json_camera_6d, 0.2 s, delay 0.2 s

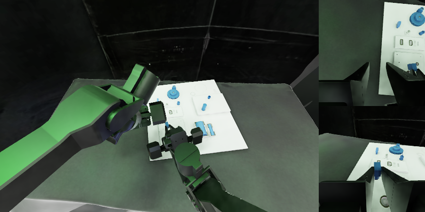R 33 83 499, -29 -58 76, 95 -28 15, 10. L -80 42 435, -5 11 99, 98 -19 7, 27. Camera 540, -4 -57 -82
{"right": {"position": [0.033, 0.083, 0.499], "rotation": [-0.128, -0.766, -0.629, 0.949, -0.278, 0.145], "gripper": 0.010}, "left": {"position": [-0.080, 0.042, 0.435], "rotation": [-0.199, -0.975, 0.096, 0.979, -0.193, 0.068], "gripper": 0.027}}

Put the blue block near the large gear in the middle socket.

{"right": {"position": [0.017, 0.098, 0.493], "rotation": [-0.125, -0.769, -0.627, 0.945, -0.284, 0.161], "gripper": 0.000}, "left": {"position": [-0.006, 0.053, 0.471], "rotation": [-0.289, -0.932, 0.218, 0.954, -0.263, 0.141], "gripper": 0.028}}
